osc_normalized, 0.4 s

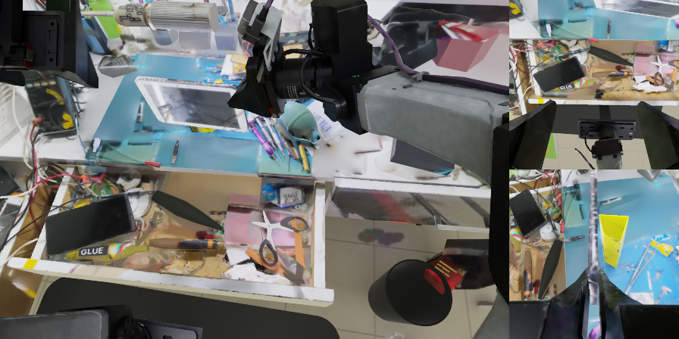R 387 109 148, 10 96 -24, 99 -13 -8, 8. L 273 277 316, 48 1 -88, 2 -100 0, 87. Camera 52 4 566, 44 12 -89, 13 -99 -7

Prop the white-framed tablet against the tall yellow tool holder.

[0.001, 0.000, -0.005, 0.000, 0.000, -0.003, 1.00, 0.000, 0.000, 0.000, 0.000, 0.000, 0.000, -1.00]
